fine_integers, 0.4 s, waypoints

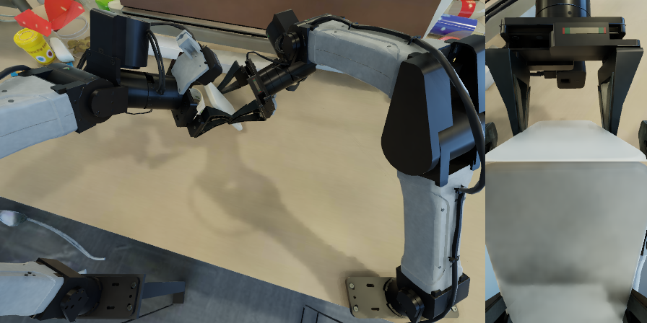R 367 30 156, -32 89 -34, -92 -38 -12, 74. L 354 46 195, 37 -75 -55, -92 -37 -11, 97. Camera 31 -13 562, 44 2 -90, 0 -100 -2
36715,3008,15567,-17964,11009,11589,7414,35351,4617,19522,19712,-14159,11607,9726

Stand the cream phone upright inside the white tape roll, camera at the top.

36716,3008,15569,-17964,11009,11589,3315,35410,4609,19563,19714,-14159,11630,5562
